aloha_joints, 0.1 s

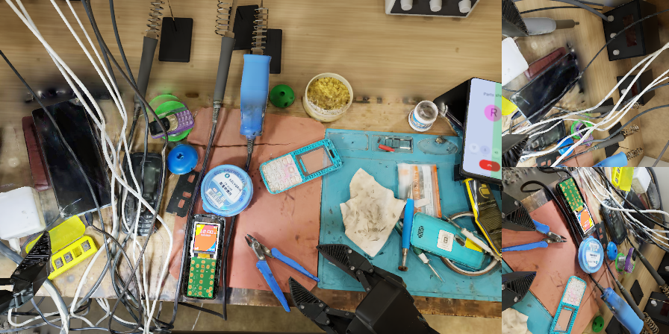R joints 35 -40 26 -161 -7 57 2, 226 -26 50, 50 58 -64, 77 -63 3, 50. L joints 56 8 47 -161 23 48 -34, 262 341 119, 78 -18 -60, -25 -97 -3, 108. Camera 156 51 752, 27 1 -96, 5 -100 0
[0.982, 0.138, 0.813, -2.803, 0.398, 0.846, -0.589, 1.00, 0.609, -0.699, 0.460, -2.806, -0.127, 0.991, 0.039, 0.46]

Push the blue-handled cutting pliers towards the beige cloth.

[0.982, 0.138, 0.813, -2.803, 0.398, 0.846, -0.589, 1.00, 0.527, -0.570, 0.672, -2.753, -0.052, 1.027, -0.087, 0.61]
